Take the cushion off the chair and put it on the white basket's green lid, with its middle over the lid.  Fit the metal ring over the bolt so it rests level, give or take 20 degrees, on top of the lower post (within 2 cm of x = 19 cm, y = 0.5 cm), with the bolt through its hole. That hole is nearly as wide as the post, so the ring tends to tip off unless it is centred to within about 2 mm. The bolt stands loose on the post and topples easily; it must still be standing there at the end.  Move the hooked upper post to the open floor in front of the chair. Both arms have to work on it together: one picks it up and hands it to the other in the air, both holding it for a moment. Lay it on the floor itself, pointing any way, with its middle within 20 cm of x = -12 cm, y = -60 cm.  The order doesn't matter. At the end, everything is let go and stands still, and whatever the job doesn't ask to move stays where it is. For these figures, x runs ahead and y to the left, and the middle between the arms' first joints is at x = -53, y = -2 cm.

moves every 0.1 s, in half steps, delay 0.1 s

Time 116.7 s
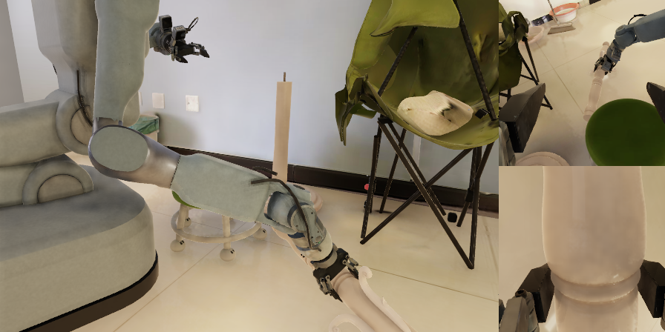C517 R565634434553582521577443527060e440542409 L456502567561527426421523443084e331511589

R505512497
R504508495
R498506496
R498504496
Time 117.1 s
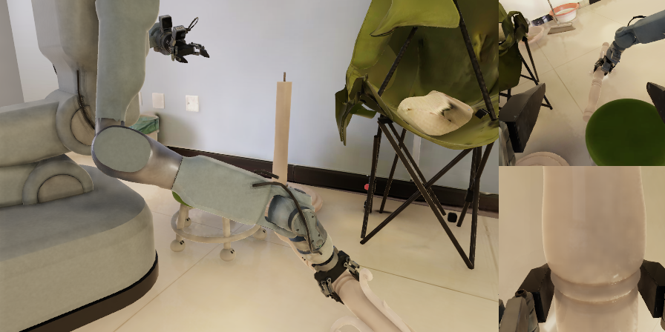C517 R566635435554581522577442527060e441542410 L456502567561527426421523443084e331511589

R498504496
R498504496
R498504496
R498504496
R498504496
R497504497497500500537
R497504497497500500537
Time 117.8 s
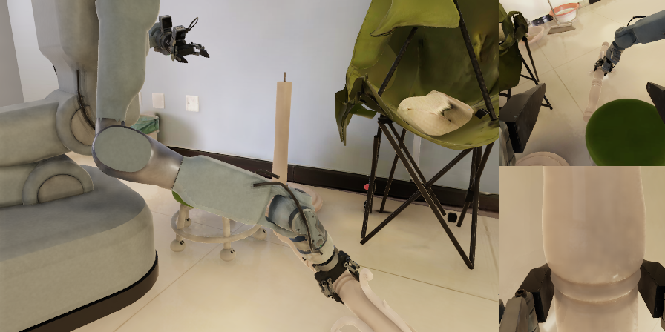C517 R566635434554582521577442528061e441542410 L456502567561527426421523443084e331511589

R496502499500500500532
R491508498499500502514
R490510496
R488510495
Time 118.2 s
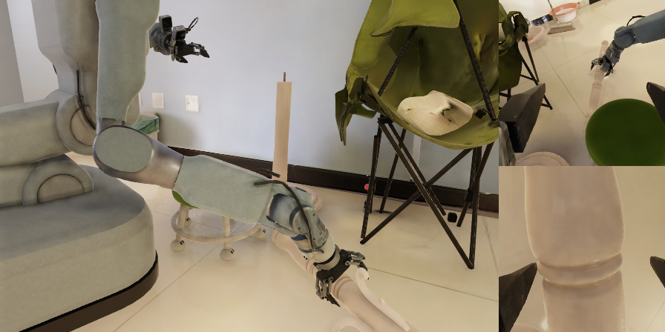C517 R567634434555581521576441528095e441542410 L456502567561527426421523443084e331511589

R489510498
R489510498
R475492492
R462474488
R451452483
R447436485
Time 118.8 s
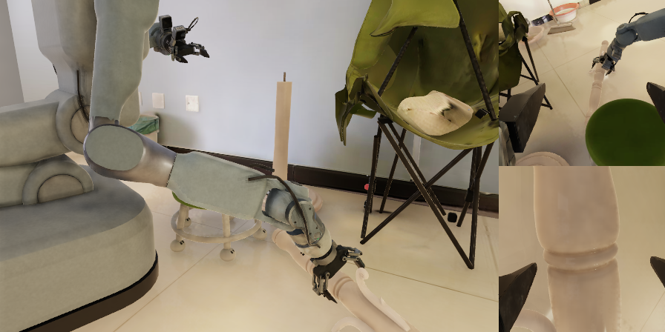C517 R564630433555581521576442528095e437541408 L456502567561527426421523443084e331511589

R454424486
R461418487e455470458
R475452492e475478468
R487488494
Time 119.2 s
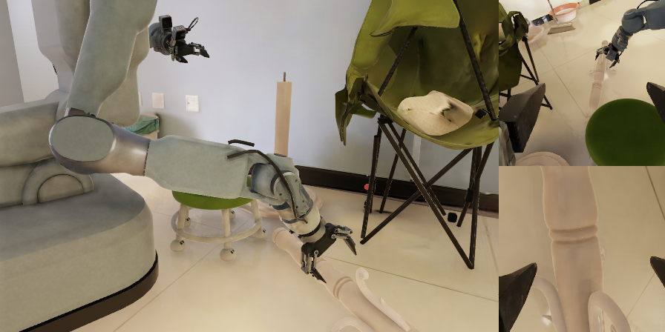C517 R557615431555581521576441528095e428537402 L456502567561527426421523443084e331511589

R489510498
R487510497
R487510497
R491508498
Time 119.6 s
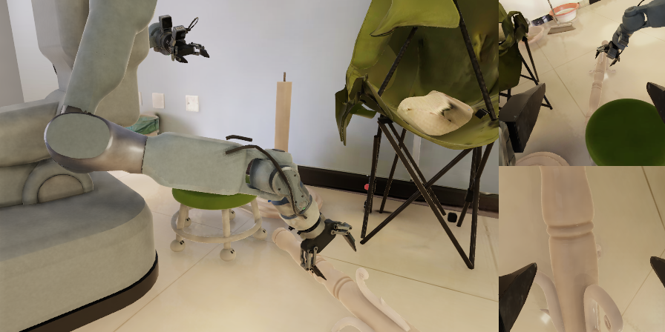C517 R556613431555581521576441528095e427536400 L456502567561527426421523443084e331511589

R491508498
R491508498
R491508498
R491508498
R491508498
R493506499
R496504499
hold
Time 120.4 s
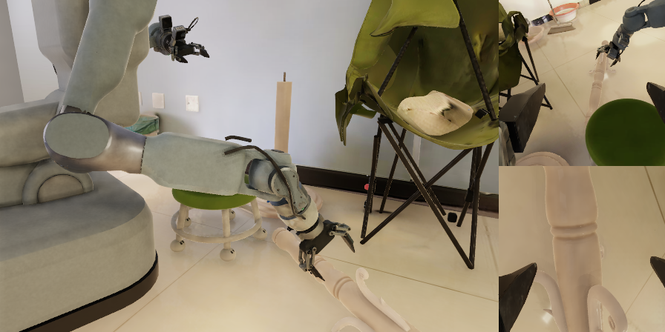C517 R556614431554581520576442528095e427536400 L456502567561527426421523443084e331511589

hold
R505498507503500500500e506500500
R525486530508500499500e523502499
R552466559515498498500e549504498
R579442588521494494500e574504498
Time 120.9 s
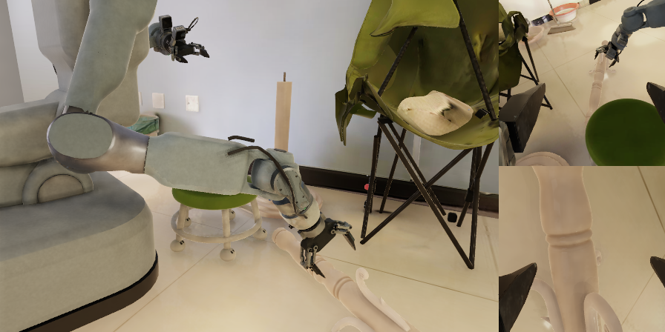C517 R558612435554581524576441526095e430536400 L456502567561527426421523443084e331511589

R593424606524492494500e593500497
R601404618528492495500e609492497
R606384622530492497500e619484498
R604368621530490497500e625472498
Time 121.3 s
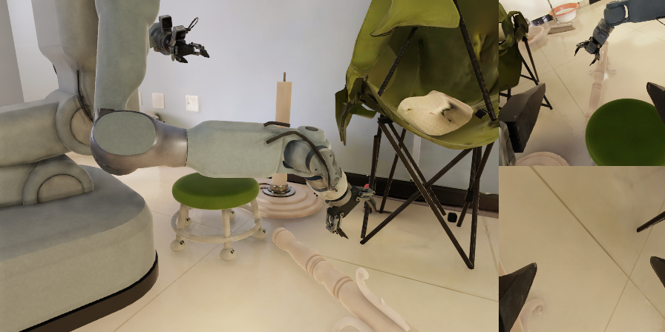C517 R576595457555573542574435517095e448535399 L456502567561527426421523443084e331511589

R599352614528490498500e625460498
R587346601527490500500e619450498
R579338586525490498500e610440496
R568340568523492501500e600432495
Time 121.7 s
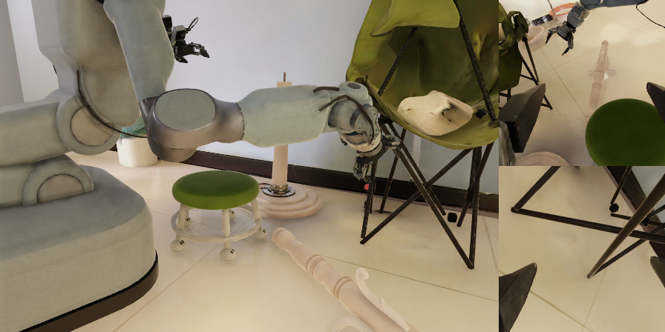C517 R594565479551561560573432508095e472527398 L456502567561527426421523443084e331511589

R559344551520494502500e587430494
R546354538517496502500e570432493
R536372523514496502500e556436491
R528392514513496501500e542444492
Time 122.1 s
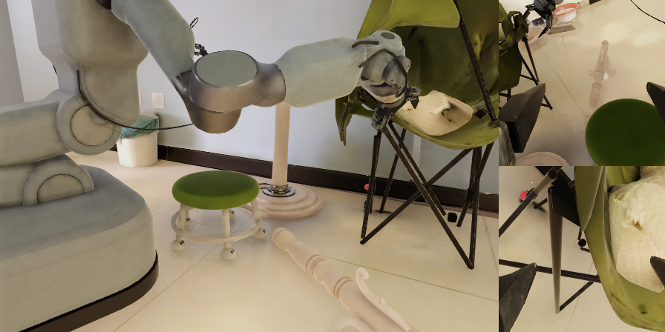C517 R604534490547552571574433501095e489513397 L456502567561527426421523443084e331511589

R520420507508498499500e529458494
R511454502504500501500e517474496
R506482500e507488498
R503498497
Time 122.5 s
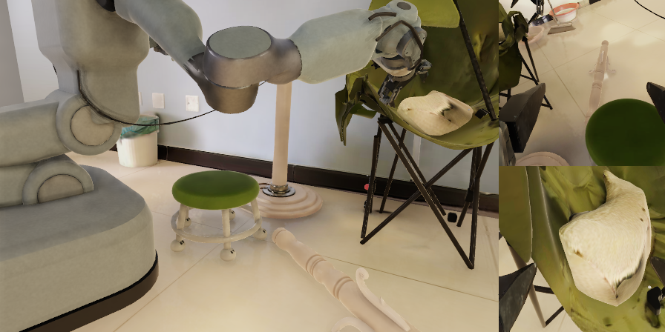C517 R607520492545548575574433498095e494506396 L456502567561527426421523443084e331511589

hold
hold
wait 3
R507494517
R511492536
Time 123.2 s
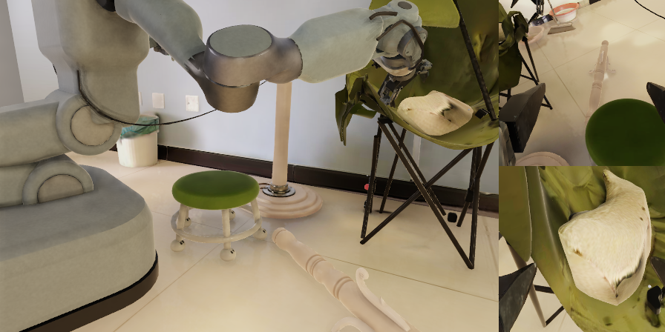C517 R608520492545549575575434498095e495506397 L456502567561527426421523443084e331511589

R518492558
R524496566
R528502562
R532508552
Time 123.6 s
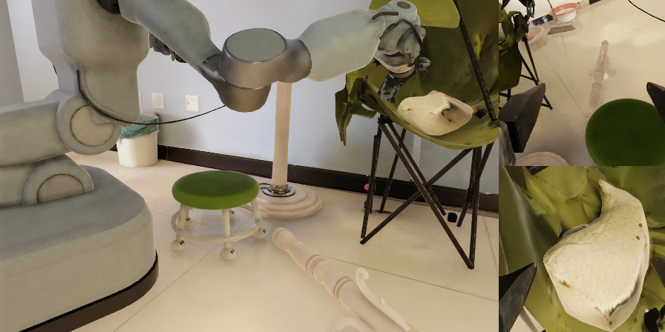C517 R612519502546549575574433498095e500506404 L456502567561527426421523443084e331511589

R531516538
R530516529
R525514498
R521510473
